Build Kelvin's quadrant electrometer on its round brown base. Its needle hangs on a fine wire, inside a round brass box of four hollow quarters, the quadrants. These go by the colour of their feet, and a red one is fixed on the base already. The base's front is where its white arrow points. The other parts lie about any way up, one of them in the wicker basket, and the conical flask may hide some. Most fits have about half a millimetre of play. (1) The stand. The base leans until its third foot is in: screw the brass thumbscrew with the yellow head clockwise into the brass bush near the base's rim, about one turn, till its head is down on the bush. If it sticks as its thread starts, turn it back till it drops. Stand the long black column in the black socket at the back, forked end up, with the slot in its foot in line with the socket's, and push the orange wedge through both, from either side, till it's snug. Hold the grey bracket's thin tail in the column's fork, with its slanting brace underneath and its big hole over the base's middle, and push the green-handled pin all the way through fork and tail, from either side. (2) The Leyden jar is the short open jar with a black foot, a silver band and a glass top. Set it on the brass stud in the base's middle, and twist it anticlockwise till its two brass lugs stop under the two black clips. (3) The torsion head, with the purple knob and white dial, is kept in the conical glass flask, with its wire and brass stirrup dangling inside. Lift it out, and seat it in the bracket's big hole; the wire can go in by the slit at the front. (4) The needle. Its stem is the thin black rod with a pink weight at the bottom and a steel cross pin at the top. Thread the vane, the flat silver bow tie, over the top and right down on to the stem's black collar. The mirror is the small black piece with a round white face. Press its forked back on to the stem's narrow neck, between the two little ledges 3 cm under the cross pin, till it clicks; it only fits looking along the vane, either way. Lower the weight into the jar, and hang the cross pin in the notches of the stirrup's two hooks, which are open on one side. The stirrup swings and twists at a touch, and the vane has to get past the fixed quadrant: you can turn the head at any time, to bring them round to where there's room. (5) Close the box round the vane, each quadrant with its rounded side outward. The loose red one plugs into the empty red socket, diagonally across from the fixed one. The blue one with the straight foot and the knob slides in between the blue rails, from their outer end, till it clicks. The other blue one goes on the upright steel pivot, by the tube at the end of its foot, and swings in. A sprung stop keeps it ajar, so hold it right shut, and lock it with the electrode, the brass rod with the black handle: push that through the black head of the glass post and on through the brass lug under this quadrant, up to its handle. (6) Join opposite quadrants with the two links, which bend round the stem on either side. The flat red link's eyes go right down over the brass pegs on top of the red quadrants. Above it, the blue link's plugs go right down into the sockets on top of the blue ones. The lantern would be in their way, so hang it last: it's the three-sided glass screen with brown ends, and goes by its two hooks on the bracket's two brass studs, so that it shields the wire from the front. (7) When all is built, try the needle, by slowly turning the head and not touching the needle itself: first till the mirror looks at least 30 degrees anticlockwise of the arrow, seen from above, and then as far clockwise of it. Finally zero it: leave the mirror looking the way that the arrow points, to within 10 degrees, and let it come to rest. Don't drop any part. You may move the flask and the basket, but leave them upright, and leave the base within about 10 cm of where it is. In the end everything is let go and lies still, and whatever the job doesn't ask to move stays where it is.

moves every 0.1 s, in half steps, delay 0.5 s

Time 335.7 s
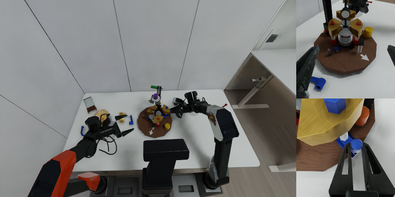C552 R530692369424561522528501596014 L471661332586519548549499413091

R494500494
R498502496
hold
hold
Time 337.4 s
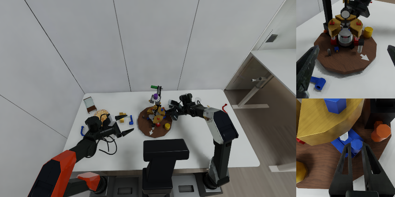C552 R522692364423560522528501596014 L471661332586519548549499413091

R488498493
R488500493
R490500493
R490500493
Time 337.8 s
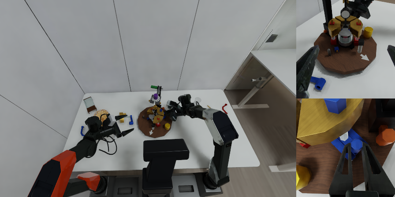C552 R520692363423560522529501596014 L471661332586519548549499413091

R490500493
R490500493
R490500493
R490500493
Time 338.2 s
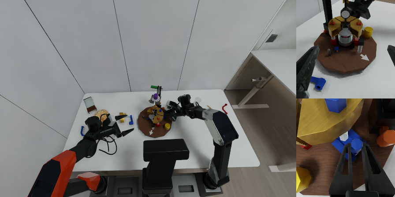C552 R519692363423560523530501595014 L471661332586519548549499413091

R490500493
R490500493
R490500493
R490500493
R490500493
R490500493
R498500498
R504500502504498500490
R504498502504498500514
R504500502502498500512
R504500502502498500509
R508500506
R508500508
R508500508
R516494503
R524484499
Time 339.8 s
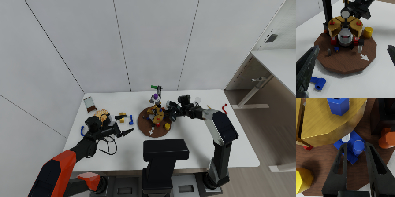C552 R519692362422559522528501596024 L471661332586519548549499413091

R542468494
R557450489
R542458498
R520472505504504502500
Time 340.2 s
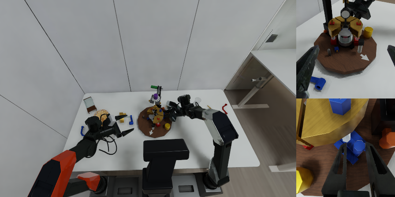C552 R519692362422559522528501596024 L471661332586519548549499413091

R506486502
R504494502
R504496502
R504496502
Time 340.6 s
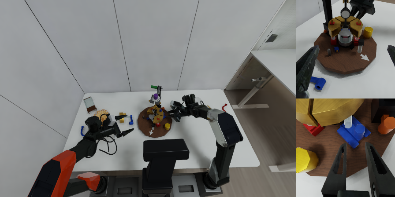C552 R526689360423560521527502596024 L471661332586519548549499413091

R502496502
hold
hold
hold
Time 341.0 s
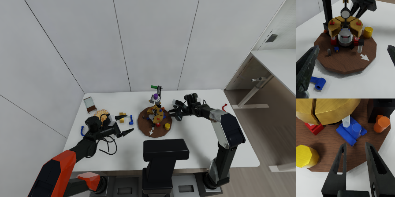C552 R527687360423559522528501596024 L471661332586519548549499413091

hold
R513480483505506510523 L496504506486494497500
R528460466509510523523 L491508510472488494500
R539444452513512527535 L489508511468484494492
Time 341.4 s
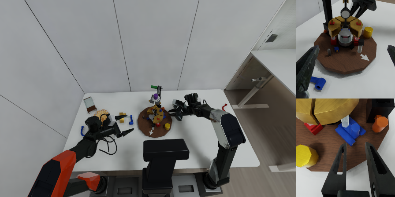C552 R527686361422559522528501596024 L471661332586519548549499413091

R541436452517514527524 L491508510468484494492
R539436450517514527535 L491508510468484494492
R537436450517514527525 L491508512468482494500
R537438450517514527513 L491508512470482496494
R537438448517512525500 L491508510470484496495
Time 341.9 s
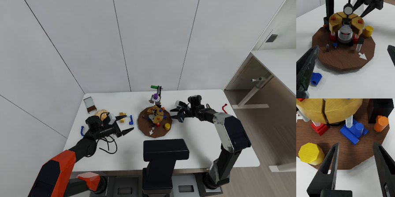C552 R530683357418551526531501595050 L470663333584523550553486416090

R539440448517512525500 L491508510468482494493
R539440450517514527500 L491510512468480494495
R524464467511510515500 L491514512470480494494
R511488485506504504500 L491514512470480496500
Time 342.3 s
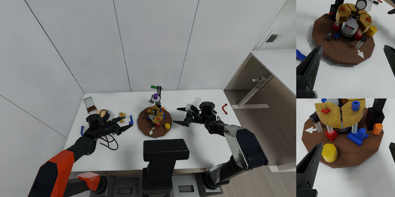C552 R537672349413532538540500592090 L467665335578532554563466430080

R502498496 L491514512470480496494
L493512512470480494495
L493512512470478496493
L491512512470478496495
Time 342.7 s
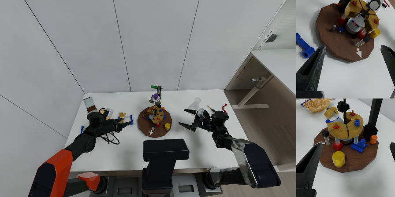C552 R543661340412513547547499588091 L465666337572541556569450448072

L493512512472478496493
L491514512472476496495
L491514512472476496493
L491514512472476498495
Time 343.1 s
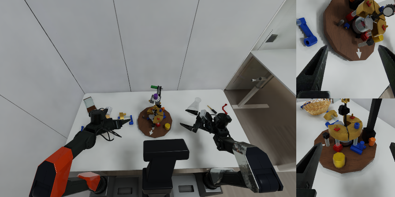C552 R544660339413511548548497588091 L463669339565551557573438472065

L491514514474476499493
L491514514474476499495
L491514512474474499493
L491514512476472499495
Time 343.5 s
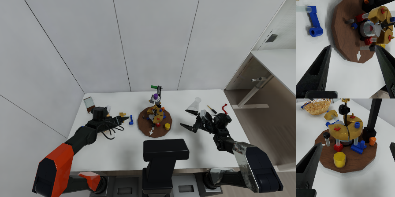C552 R544660339413511548548498588091 L461671341558559557574433494058

L491514512476472501493
L491514514476472501495
L493514514478472501493
L491514514478472501495
